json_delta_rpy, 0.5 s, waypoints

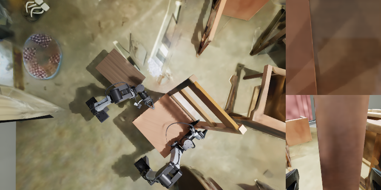R 535 -268 501, 100 1 -1, 1 -100 0, 83. L 350 46 389, -7 -100 -2, -1 2 -100, 98. Camera 289 88 1667, 5 6 -100, 77 -63 0

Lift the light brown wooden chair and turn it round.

{"right": {"position": {"x": 20.0, "y": 0.1, "z": 11.2}, "rotation": {"roll": 0.1, "pitch": -1.6, "yaw": 0.7}, "grip": 0.41}, "left": {"position": {"x": -1.0, "y": -17.4, "z": 0.2}, "rotation": {"roll": -0.5, "pitch": 0.8, "yaw": -2.9}, "grip": 0.57}}
